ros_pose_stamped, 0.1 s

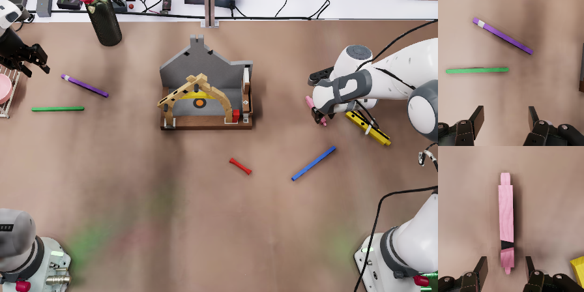R 484 -403 34, 0 0 -100, 39 -92 0, 51. L 518 535 261, 1 -25 -97, 1 -97 25, 59. Camera -188 0 1147, 45 -2 -89, -1 -100 1
right_pose: {position: {x: 0.4837, y: -0.4033, z: 0.0337}, orientation: {x: 0.980, y: 0.197, z: -0.002, w: 0.000}}
right_gripper: {position: 0.0515}
left_pose: {position: {x: 0.5183, y: 0.5349, z: 0.2610}, orientation: {x: 0.992, y: 0.006, z: 0.005, w: 0.124}}
left_gripper: {position: 0.0593}

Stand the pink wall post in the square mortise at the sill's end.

right_pose: {position: {x: 0.4843, y: -0.4041, z: 0.0224}, orientation: {x: 0.980, y: 0.200, z: -0.003, w: 0.000}}
right_gripper: {position: 0.0506}
left_gripper: {position: 0.0596}
